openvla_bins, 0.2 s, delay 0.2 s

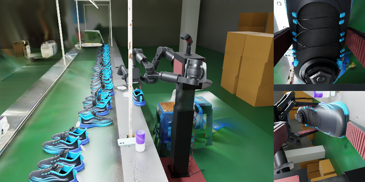R -60 -59 1883, 26 55 -80, -8 83 55, 84. L -3 21 1757, 12 99 -7, 96 -10 26, 75. Camera 847, 0 -94 -34

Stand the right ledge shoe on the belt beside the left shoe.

128 137 124 129 110 122 255 128 128 128 128 128 128 103
